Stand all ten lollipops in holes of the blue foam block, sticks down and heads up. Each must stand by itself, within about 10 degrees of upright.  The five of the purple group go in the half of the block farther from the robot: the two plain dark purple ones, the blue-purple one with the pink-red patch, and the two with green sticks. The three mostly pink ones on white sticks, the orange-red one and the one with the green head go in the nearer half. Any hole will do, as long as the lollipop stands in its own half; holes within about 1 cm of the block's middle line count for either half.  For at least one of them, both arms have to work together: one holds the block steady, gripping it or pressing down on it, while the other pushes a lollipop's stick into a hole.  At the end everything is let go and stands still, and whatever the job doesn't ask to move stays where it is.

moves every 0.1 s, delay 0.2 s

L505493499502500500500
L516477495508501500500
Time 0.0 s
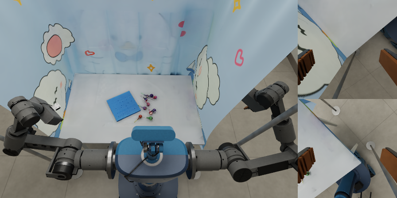C560 R627716366499595530571522433069 L381715347499596529572521434068

L528461487514502500500
L536454477517501500500
L538456470517501500500
L531468471514501501500
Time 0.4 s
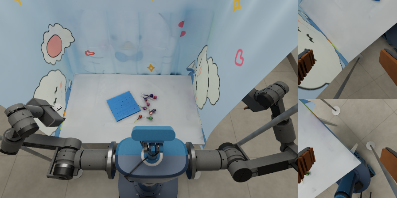C560 R627716366499595530571522433069 L390703343500590543571530436068

L520482479509500501500
L507494491503500501500
hold
hold
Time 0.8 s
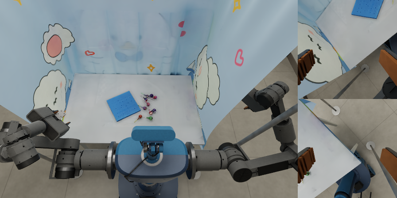C560 R627716366499595530571522433069 L401691333500582558570541442068

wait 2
L501500502
L507500508499501499500
L513499516497503499500
L520499525495504499500
L526500532494505498500
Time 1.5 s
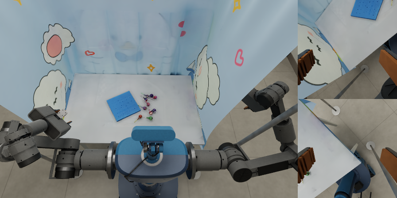C560 R627716366499595530571522433069 L404691335502582557570540440068

L531503540493507498500
L536508547492508498500
L540515553492508498500
L544523558492508498500
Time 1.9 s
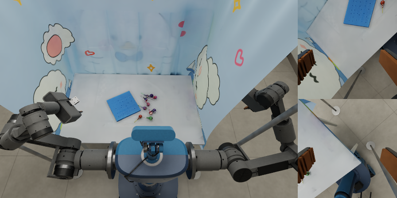C560 R627716366499595530571522433069 L416691350509587549564532431068

L548533560492509498500
L549542558492510497500
L551551556492510497500
L551558551493510497500
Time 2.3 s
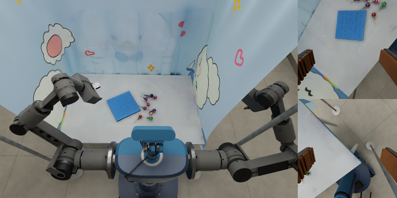C560 R627716366499595530571522433069 L435702375518591536555521419068

L552565545494511496500
L552569536495511496500
L550570527495510496500
L546568519495509496500
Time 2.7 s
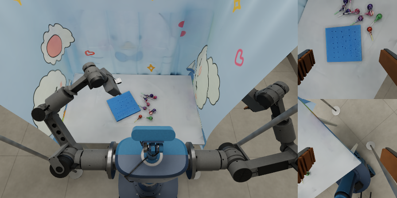C560 R627716366499595530571522433069 L458727396528593524542511410068

L542562511496508496500
L536553505497507497500
L530545501497505497500
L522532499498504498500
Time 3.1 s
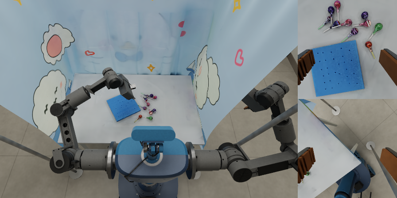C560 R627716366499595530571522433069 L477755404536592514530503405068

L512518499
L505507499
L501502499
hold
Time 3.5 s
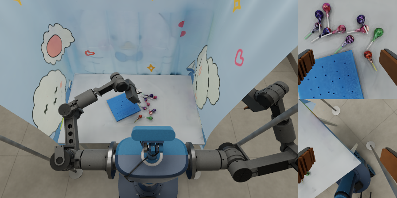C560 R627716366499595530571522433069 L485766403539591510525500403068

hold
hold
L500500500509522502472
L500500500518544505472
L499500500520547505491
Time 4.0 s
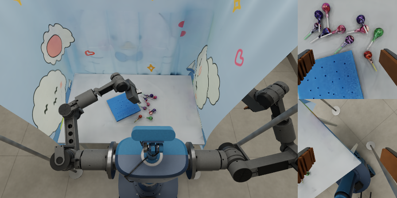C560 R627716366499595530571522433069 L485766403539591510517504402059

L500500500521548505500
L500500500521547505500
L500500500520547506500
L499500501520547506500
